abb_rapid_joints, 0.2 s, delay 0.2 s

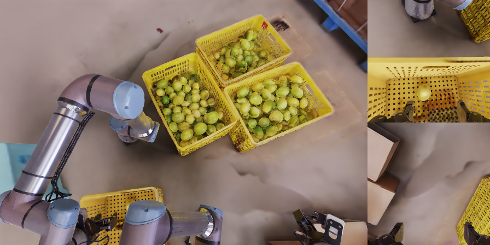R joints 45 -126 110 -93 -69 -40, 376 -440 429, 48 2 -87, 0 100 2, 88. L joints 309 -88 89 -73 -85 -21, -233 -2 311, 29 11 -95, 83 -52 19, 66. Camera 89 -85 1158, 19 27 -95, 82 -57 0
T_ROB_R: MoveAbsJ [44.9,-126.3,109.8,-93.4,-69.2,-40.4], vmax, fine, tool0;
T_ROB_R: g_MoveTo 87.5;
T_ROB_L: MoveAbsJ [308.7,-87.7,88.6,-72.9,-84.8,-21.2], vmax, fine, tool0;
T_ROB_L: g_MoveTo 66.3;

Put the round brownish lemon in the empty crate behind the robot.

T_ROB_R: g_MoveTo 87.6;
T_ROB_L: MoveAbsJ [308.7,-87.7,89.2,-73.5,-84.8,-21.2], vmax, fine, tool0;
T_ROB_L: g_MoveTo 65.2;
